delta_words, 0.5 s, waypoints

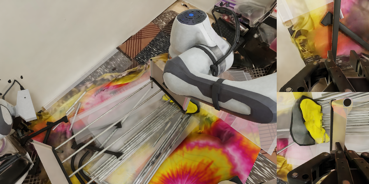R 151 639 339, 8 100 -3, -80 5 -60, 2. L -491 785 207, 0 100 0, 48 0 -88, 35. Camera 890, 0 90 44, 100 0 0

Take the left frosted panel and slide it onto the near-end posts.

R up 1 tipaway 0 open 33 L down 11 away 1 open 1
